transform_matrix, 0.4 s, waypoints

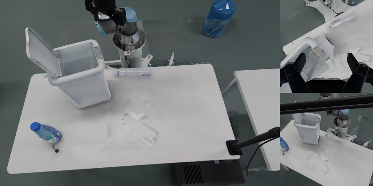R 373 125 469, -10 -16 -98, -2 99 -16, 87. Camera 813 479 952, -41 -20 -89, -42 91 -1
matrix: -0.995 -0.022 -0.100 0.373 -0.006 0.987 -0.162 0.125 0.103 -0.161 -0.982 0.469; gripper: 0.087

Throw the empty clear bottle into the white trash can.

matrix: -0.974 -0.203 -0.102 0.375 -0.177 0.959 -0.223 0.155 0.143 -0.199 -0.969 0.431; gripper: 0.088
